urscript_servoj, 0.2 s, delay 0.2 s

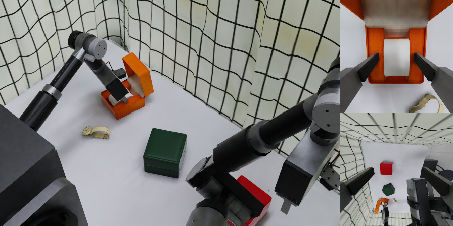R joints 157 -108 -66 -111 -85 150 12, 386 -386 396, -1 -1 -100, -100 -1 1, 82. L joints 61 112 79 81 -163 88 22, 551 250 52, 33 -9 -94, -27 -96 0, 59. Camera -55 -454 1092, 48 40 -78, 64 -77 0
servoj([2.7430, -1.8840, -1.1467, -1.9443, -1.4833, 2.6186, 0.2098]) # right
rq_move(0) # right
servoj([1.0694, 1.9511, 1.3846, 1.4204, -2.8376, 1.5323, 0.3804]) # left
rq_move(70) # left

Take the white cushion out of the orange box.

servoj([1.0732, 1.9513, 1.3839, 1.4249, -2.8421, 1.5324, 0.3907]) # left
rq_move(185) # left
